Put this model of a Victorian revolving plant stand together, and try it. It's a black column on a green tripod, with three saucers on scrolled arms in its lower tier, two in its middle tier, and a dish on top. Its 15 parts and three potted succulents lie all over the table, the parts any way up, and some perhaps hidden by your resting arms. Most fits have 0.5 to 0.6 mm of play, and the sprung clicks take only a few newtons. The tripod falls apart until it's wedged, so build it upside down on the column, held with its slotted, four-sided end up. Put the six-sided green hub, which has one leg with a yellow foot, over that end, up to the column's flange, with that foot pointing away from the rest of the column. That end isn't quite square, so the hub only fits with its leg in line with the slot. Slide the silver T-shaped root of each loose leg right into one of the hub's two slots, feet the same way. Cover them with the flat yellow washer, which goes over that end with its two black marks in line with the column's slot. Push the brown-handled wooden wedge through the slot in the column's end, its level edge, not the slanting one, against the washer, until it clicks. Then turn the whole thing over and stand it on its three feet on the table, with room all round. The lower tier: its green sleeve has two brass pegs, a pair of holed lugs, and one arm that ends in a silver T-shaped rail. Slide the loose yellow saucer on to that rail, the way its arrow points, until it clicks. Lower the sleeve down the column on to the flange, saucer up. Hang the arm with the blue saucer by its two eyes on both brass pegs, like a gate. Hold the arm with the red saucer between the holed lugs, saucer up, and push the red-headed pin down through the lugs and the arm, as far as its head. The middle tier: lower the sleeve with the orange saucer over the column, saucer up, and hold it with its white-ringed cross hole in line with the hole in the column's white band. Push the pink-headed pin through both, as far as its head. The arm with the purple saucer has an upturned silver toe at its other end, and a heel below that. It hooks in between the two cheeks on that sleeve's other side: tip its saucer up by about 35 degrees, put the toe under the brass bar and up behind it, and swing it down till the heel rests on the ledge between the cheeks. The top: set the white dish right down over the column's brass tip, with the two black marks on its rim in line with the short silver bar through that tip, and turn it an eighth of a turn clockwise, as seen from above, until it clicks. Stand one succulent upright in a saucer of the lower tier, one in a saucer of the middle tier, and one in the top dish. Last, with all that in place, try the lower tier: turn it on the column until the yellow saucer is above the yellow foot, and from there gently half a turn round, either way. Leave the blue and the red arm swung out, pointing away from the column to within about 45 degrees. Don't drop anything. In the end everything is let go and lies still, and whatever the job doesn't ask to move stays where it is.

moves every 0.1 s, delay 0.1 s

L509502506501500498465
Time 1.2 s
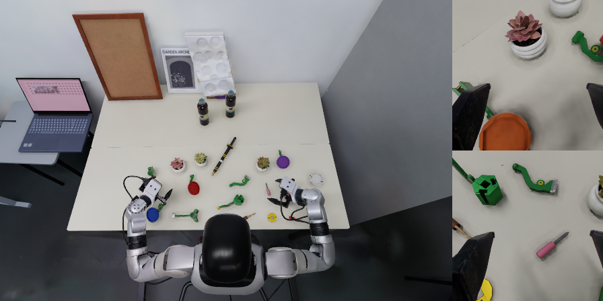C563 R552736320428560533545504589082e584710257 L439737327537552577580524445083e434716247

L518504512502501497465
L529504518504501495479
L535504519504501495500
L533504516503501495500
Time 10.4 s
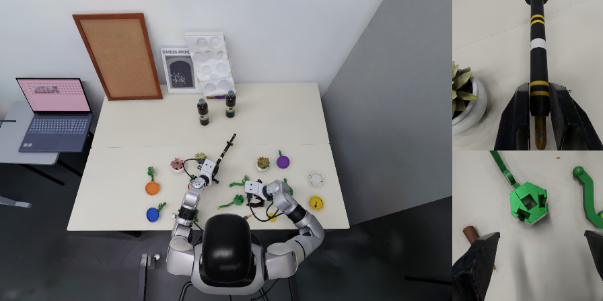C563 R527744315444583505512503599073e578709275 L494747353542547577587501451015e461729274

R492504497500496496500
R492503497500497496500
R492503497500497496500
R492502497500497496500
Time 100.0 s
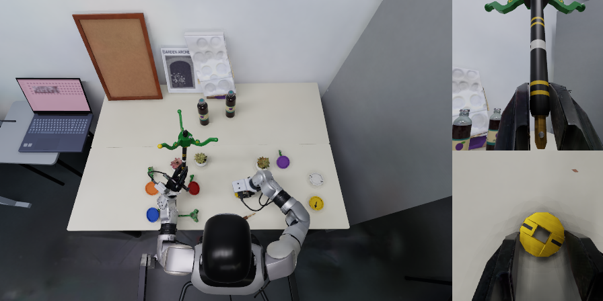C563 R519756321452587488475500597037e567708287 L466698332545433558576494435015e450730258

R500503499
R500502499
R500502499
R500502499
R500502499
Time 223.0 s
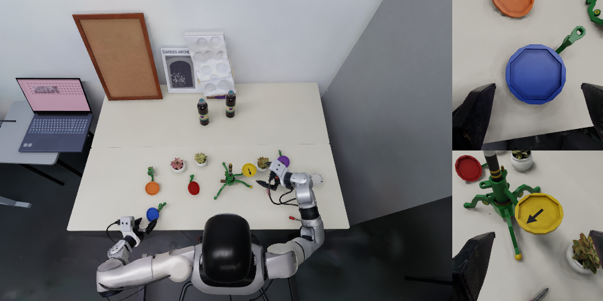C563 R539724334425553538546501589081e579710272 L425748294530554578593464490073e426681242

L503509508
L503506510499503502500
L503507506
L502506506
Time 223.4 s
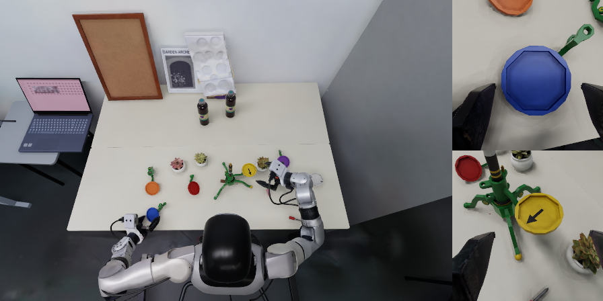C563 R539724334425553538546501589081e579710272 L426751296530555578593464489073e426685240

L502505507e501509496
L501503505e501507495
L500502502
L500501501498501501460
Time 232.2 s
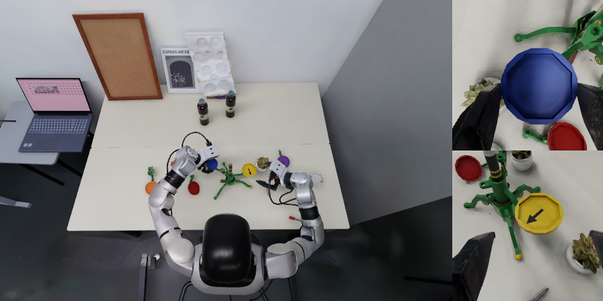C563 R539724334425553538546501589081e579710272 L489730345547587517531502405061e450691297

L508498498
L506500499
L505500499
L505501499
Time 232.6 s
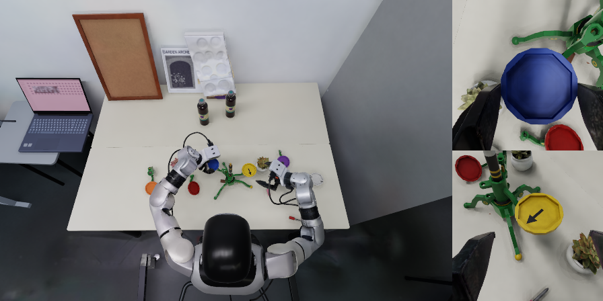C563 R539724334425553538546501589081e579710272 L490730345547587517531502405061e450691297

L505501499
L505502499
L504503499
L504504498
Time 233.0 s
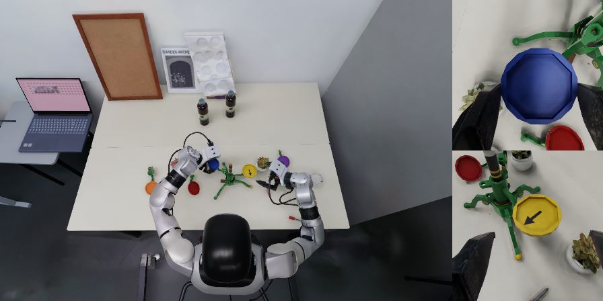C563 R539724334425553538546501589081e579710272 L490730345547587517531502405061e450691297

L504504498
L504506498
L504507498
L504507498
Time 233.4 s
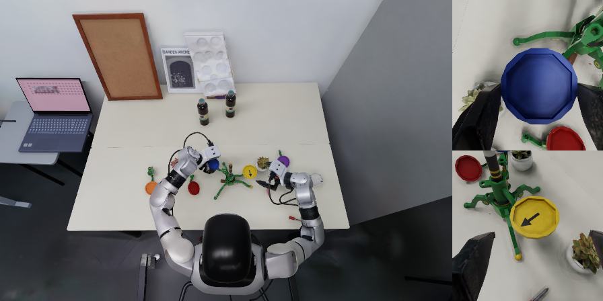C563 R539724334425553538546501589081e579710272 L490731346547587518531503405061e450691297

L504506498
L504506498
L503506498
L503505498
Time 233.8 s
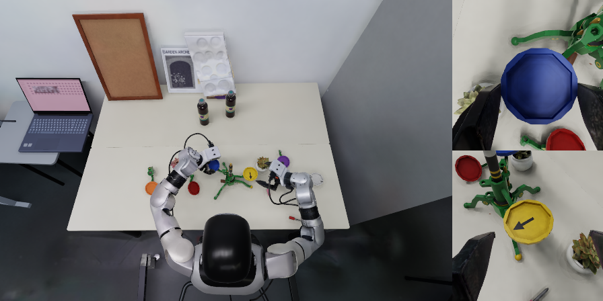C563 R539724334425553538546501589081e579710272 L490733345547587517531502405061e450692297

L504503499
L504502499
L503502499
L503502498
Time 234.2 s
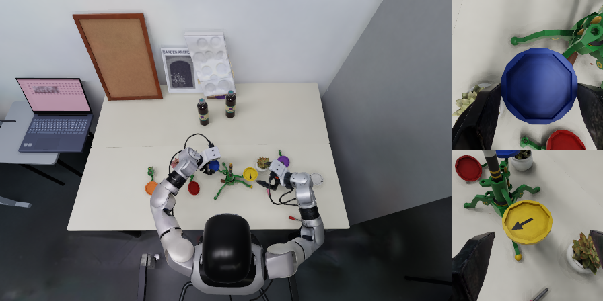C563 R539724334425553538546501589081e579710272 L490733345547587517531502405061e451692297

L503502498
L503501498
L502501498
L502501498
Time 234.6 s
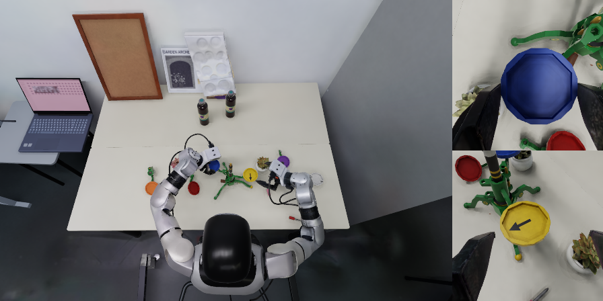C563 R539724334425553538546501589081e579710272 L490733345548586517531502405061e450693297

L502501499
hold
hold
hold
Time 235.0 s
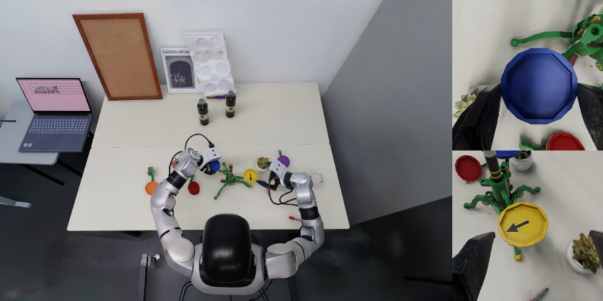C563 R539724334425553538546501589081e579710272 L491733345548586517531502405061e451693297

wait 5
L499498499
L499495499
L500492500
L499490502
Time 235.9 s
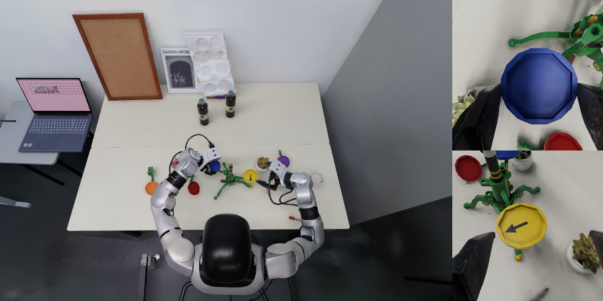C563 R539724334425553538546501589081e579710272 L491733344548586515530500405061e451692297

L498488503
L498488503
L497490503
L498493503
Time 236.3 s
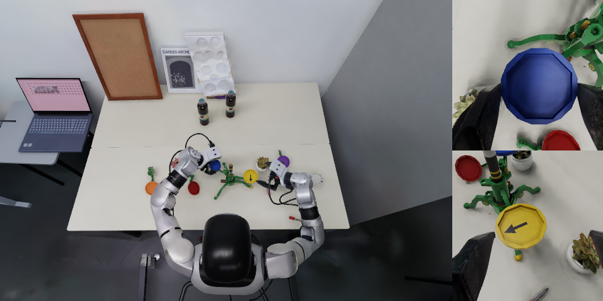C563 R539724334425553538546501589081e579710272 L491731345548586515530500405061e451691297

L497495503
L498494503
L498494503
L498495503
L499496502
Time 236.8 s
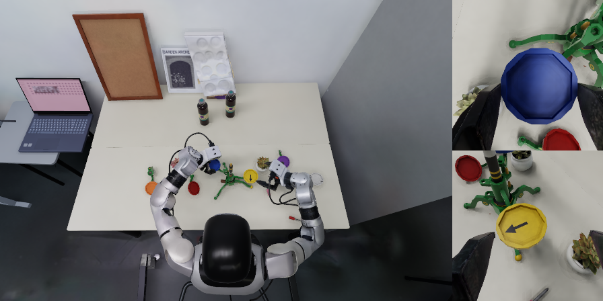C563 R539724334425553538546501589081e579710272 L491730345548586516531500405061e451691297

L499498501
L500498501
hold
hold
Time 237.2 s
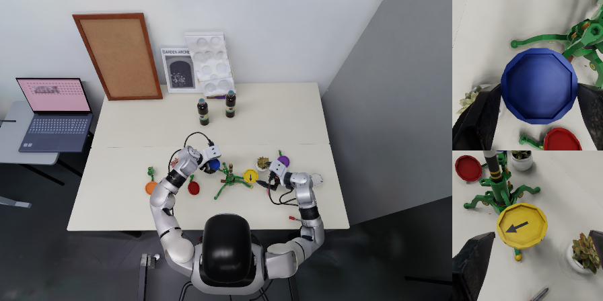C563 R539724334425553538546501589081e579710272 L491729345548586517531501405061e451691297

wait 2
L502500501
L505500501
L506500502
L506500502499499501490
L503500502
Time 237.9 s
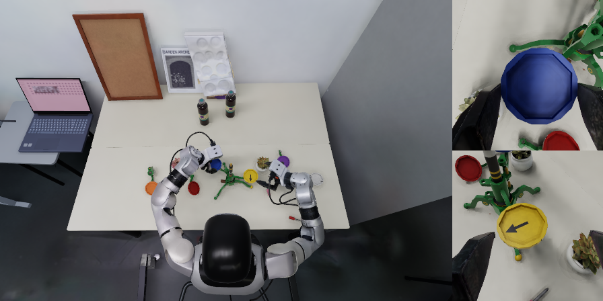C563 R539724334425553538546501589081e579710272 L493729345548586516530501405061e452690298

L501502501
L499503501
L499503501
L498503501
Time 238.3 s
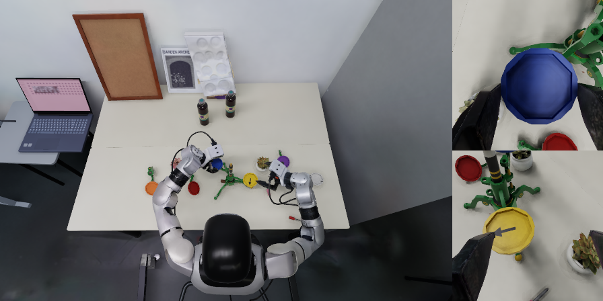C563 R539724334425553538546501589081e579710272 L493729346548586516531500405061e453690298

L499503501
L499503501
L499504501
L501504501
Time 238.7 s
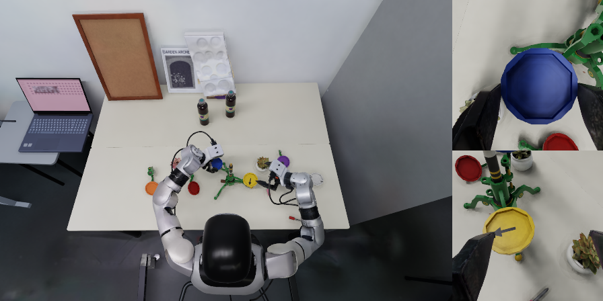C563 R539724334425553538546501589081e579710272 L493729346548586516531500405061e453690298

L502503500
L501503499
L499503498
L499503497
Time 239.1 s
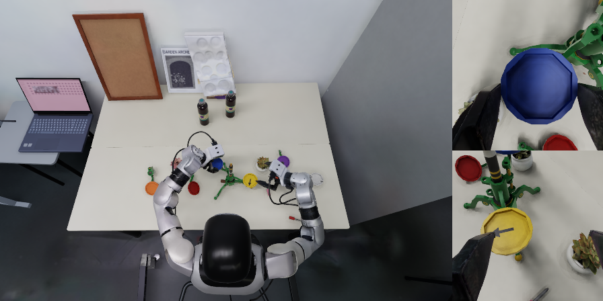C563 R539724334425553538546501589081e579710272 L494730346548586516531500405061e453690298

L497503497
L497502499
L496502501
L497502502
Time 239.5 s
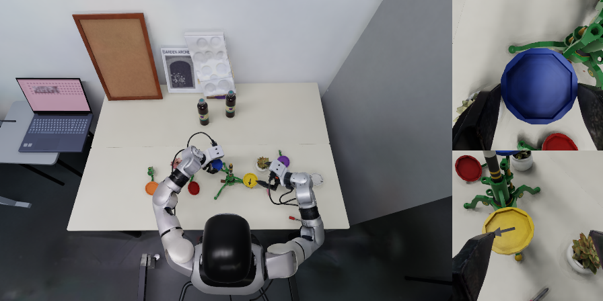C563 R539724334425553538546501589081e579710272 L494730345547587516530501405061e453691298

L497502503
L498503503
L501502502
L502502501
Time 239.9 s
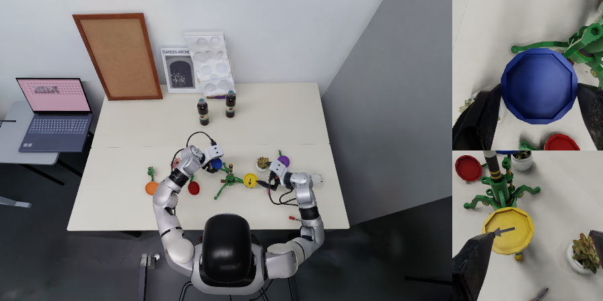C563 R539724334425553538546501589081e579710272 L493730346548586516531501405061e453691298

L501502500
L500502498
L500502497
L499503496
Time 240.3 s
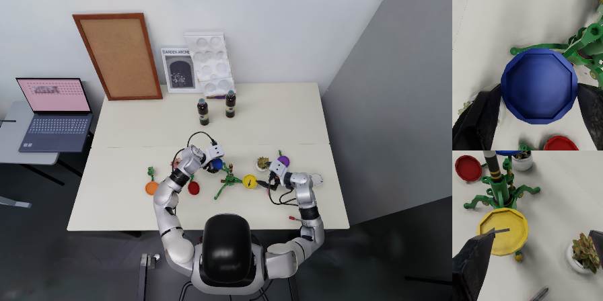C563 R539724334425553538546501589081e579710272 L494730346548586516531501405061e453691298

L497503497
L496503499
L496504500
L496504501
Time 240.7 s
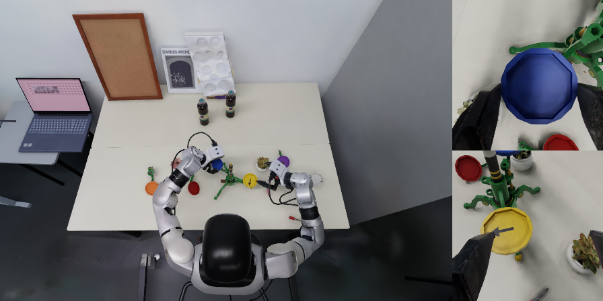C563 R539724334425553538546501589081e579710272 L494730345548586516530501405061e453691298

L496504502
L498505501
L500506500
L501507499
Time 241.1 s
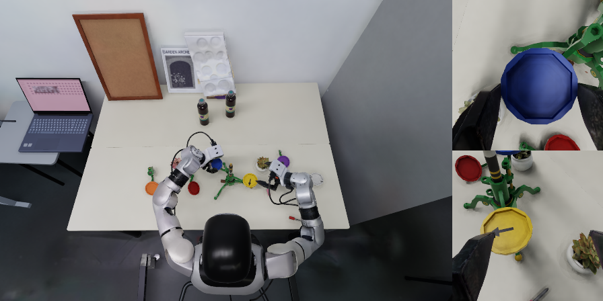C563 R539724334425553538546501589081e579710272 L493730346548586517531501405061e453691298

L500508499
L500500500500500500490
hold
hold
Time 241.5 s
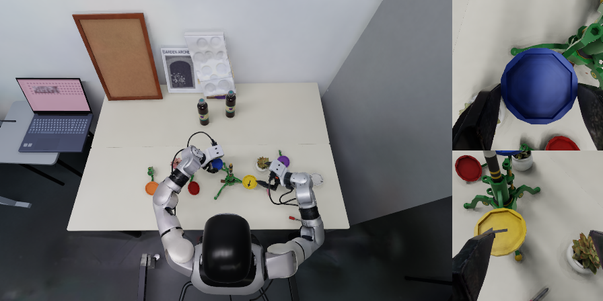C563 R539724334425553538546501589081e579710272 L494730346548586517530501405061e453691298

hold
L499500500
L499498500
hold
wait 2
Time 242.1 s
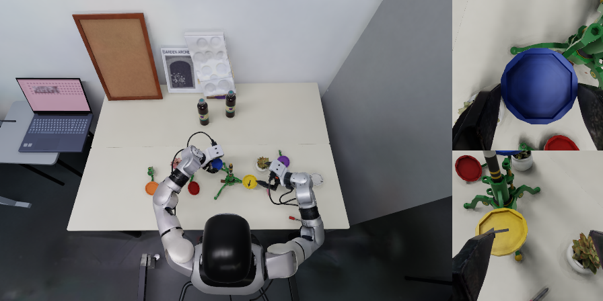C563 R539724334425553538546501589081e579710272 L494730346548586517531501405061e453691298

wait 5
L502499501
L505497502501500502490
L505498501
L502502500
L500504500
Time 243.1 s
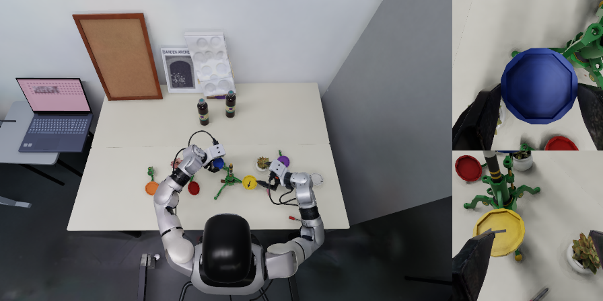C563 R539724334425553538546501589081e579710272 L495729346547586517530502405061e454690299

L500504500
L501504500
L501504500
L501505499
L501505498
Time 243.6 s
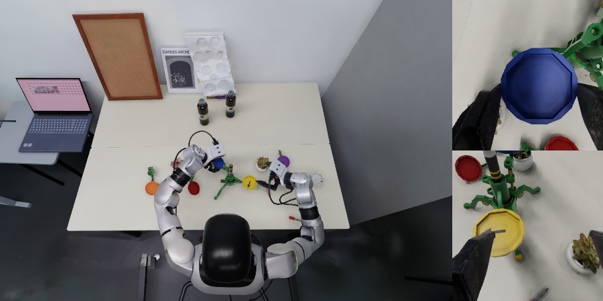C563 R539724334425553538546501589081e579710272 L495729346547586518531503405061e454690299

L500504498
L499504497
L498503498
L497503499
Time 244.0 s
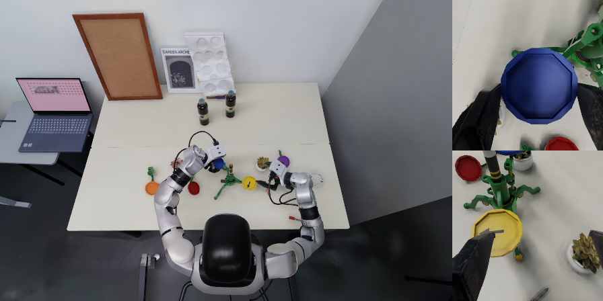C563 R539724334425553538546501589081e579710272 L495729346547587518531503405061e454690299

L498503501
L499503502
L500504502
L502504501
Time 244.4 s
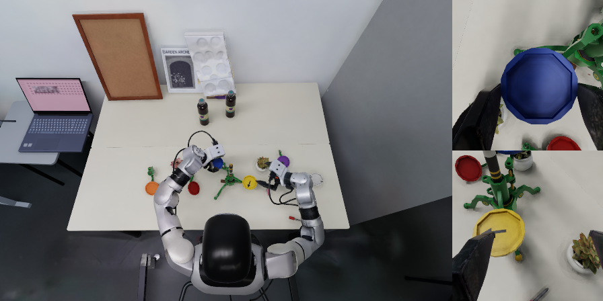C563 R539724334425553538546501589081e579710272 L494730347547586518531503405061e454690298

L503502500
L503502499
L502503497
L501502496
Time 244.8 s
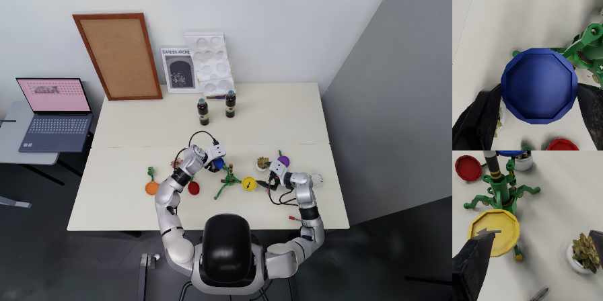C563 R539724334425553538546501589081e579710272 L495730347547587518531503405061e454691299

L500502496
L497503496
L497503498
L498503499
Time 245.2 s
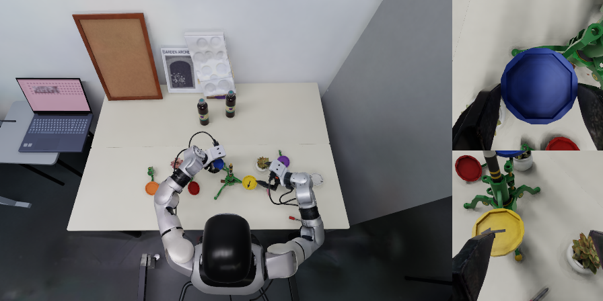C563 R539724334425553538546501589081e579710272 L495730346546587518530504405061e454691298

L499503501
L499503502
L501503502
L503503502
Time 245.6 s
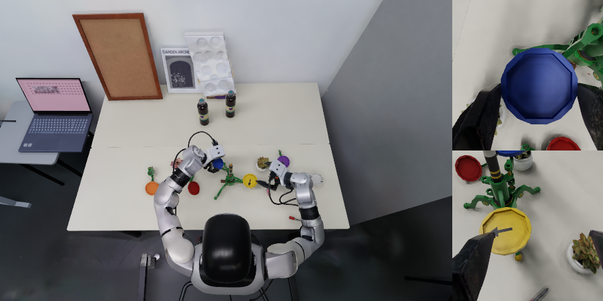C563 R539724334425553538546501589081e579710272 L494731347547587517531503405061e454691298

L503502501
L503501499
L500502499
L499503498
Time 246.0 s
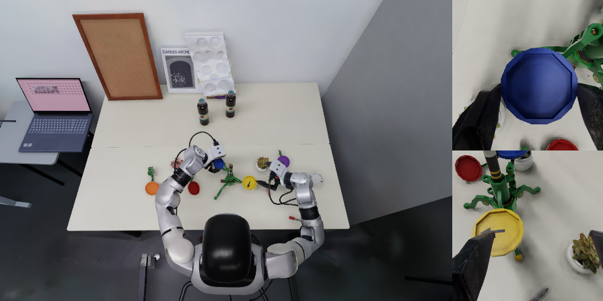C563 R539724334425553538546501589081e579710272 L495731347547587517531502405061e455691299

L499504499
L499505499
L500505499
L500506499
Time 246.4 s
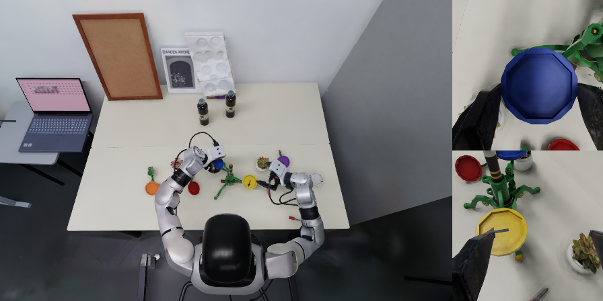C563 R539724334425553538546501589081e579710272 L495732346546587517531503405061e454692298

L500505499
L501503499
L501502499
L501502499
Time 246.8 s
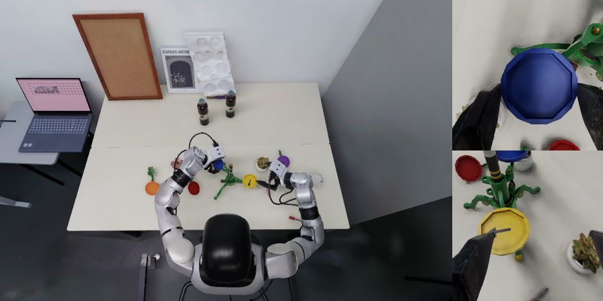C563 R539724334425553538546501589081e579710272 L494733346546587517531503405061e454692298

L501502499
L501502499
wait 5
L500501500500500500522
L500500500500500500522
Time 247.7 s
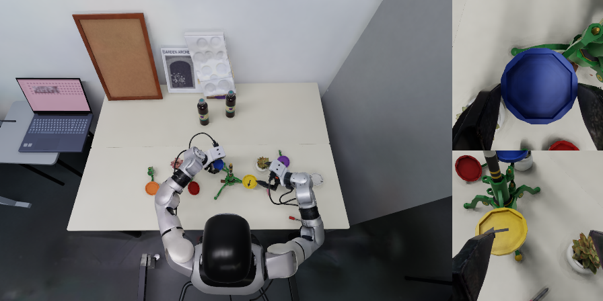C563 R539724334425553538546501589081e579710272 L495733347547587518531503405062e454692298

L500500500500500500517
hold
L495488498
L489478496
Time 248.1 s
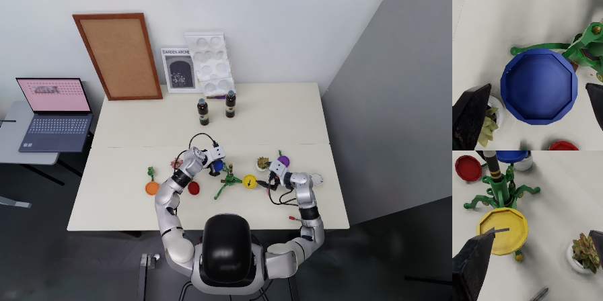C563 R539724334425553538546501589081e579710272 L494733346546587518531503405081e453692298

L481481492500503499500
L479491488499506499500
L475505484499508499500
L474516481498510499500
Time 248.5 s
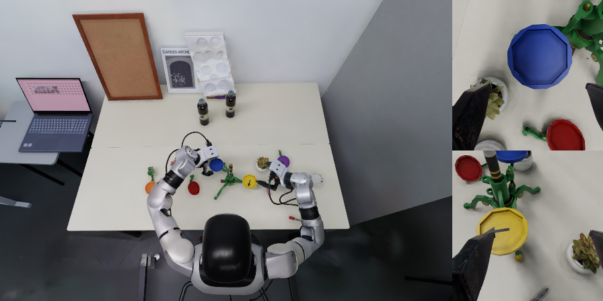C563 R539724334425553538546501589081e579710272 L487729344547587517528503404081e448690295

L474520480498511499500
L477518479499512499500
L475518478500511500500
L476517479500510500500
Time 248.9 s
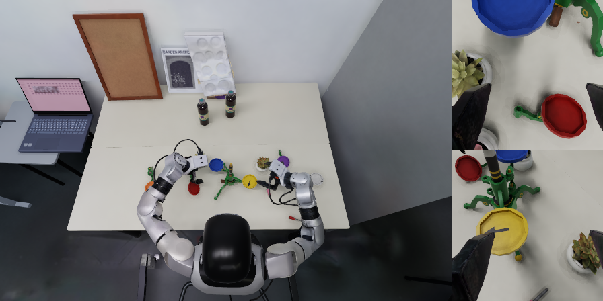C563 R539724334425553538546501589081e579710272 L476737336549587507516499401081e440693289

L484510486500507499500
L487507489501506499500
L487506489501504500500
L485506490500503500500
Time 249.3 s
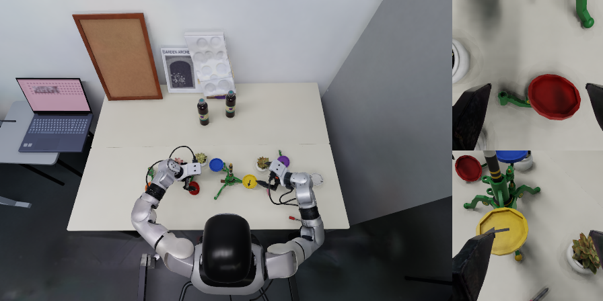C563 R539724334425553538546501589081e579710272 L471741331550587503508499400081e436694285

L489504492501503500500
L491504493500503500500
L489503494
L491503495500501500500
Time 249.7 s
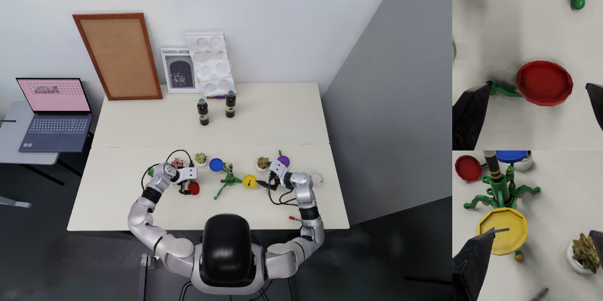C563 R539724334425553538546501589081e579710272 L468743327550586500503498400081e434695282

L490504495500501500500
L491503496
L491502497501501501500
L492501498
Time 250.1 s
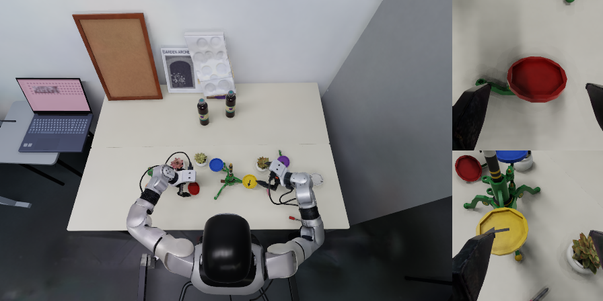C563 R539724334425553538546501589081e579710272 L466744325551586499500498400081e433695280

L494500500
L495500500
L495500501
L495500501
L495500501
L497500500
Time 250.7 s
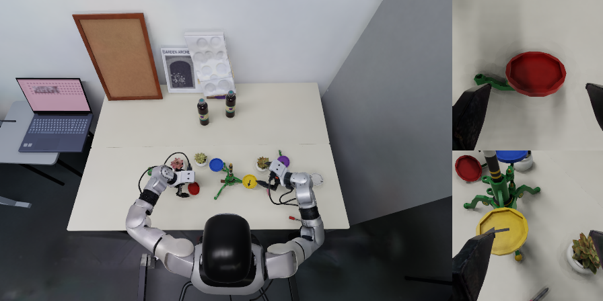C563 R539724334425553538546501589081e579710272 L465745325550587499500499400081e433695280

L498500500
hold
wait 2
L502505500
L505510500501500499500
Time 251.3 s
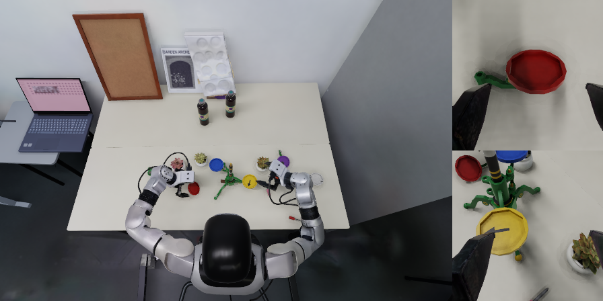C563 R539724334425553538546501589081e579710272 L465745325550587499501499400081e433695280

L508514500
L509515501502501499500
L508512501
L507511500
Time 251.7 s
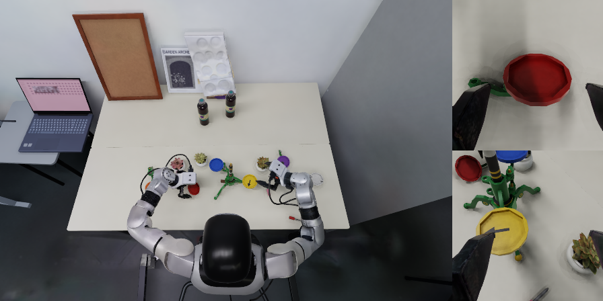C563 R539724334425553538546501589081e579710272 L467749325551586501501501400081e433697280

L506510499
L506510499
L505510499
L505509499
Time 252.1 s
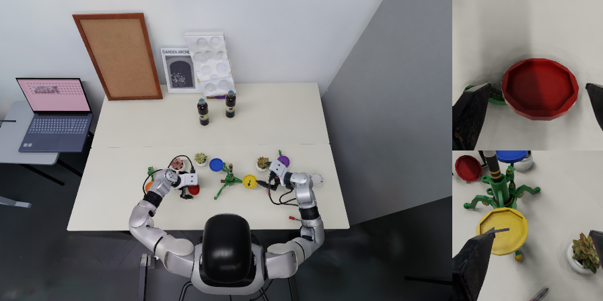C563 R539724334425553538546501589081e579710272 L469752326551586501501501400081e434699280

L503507499
L502504499
L502503498499501500460
L502502498499501500460
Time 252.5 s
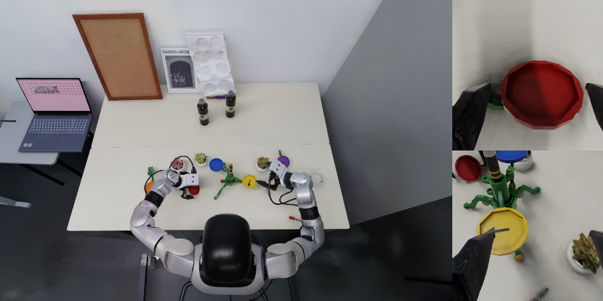C563 R539724334425553538546501589081e579710272 L469753326551586502502501400068e434699281

L502502498499501500460
L502502498500501500460
L502502499500501500460
L501502498499501500460
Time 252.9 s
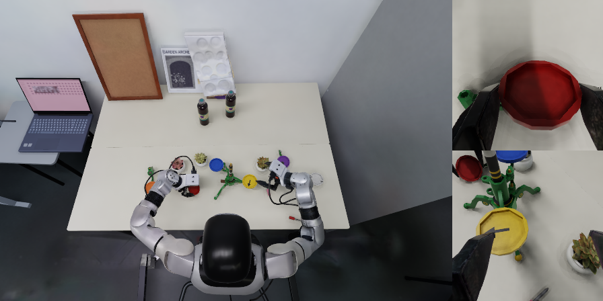C563 R539724334425553538546501589081e579710272 L469753326551586502501501400061e434700281

L501502498
L501502499
L500498499
L500495499
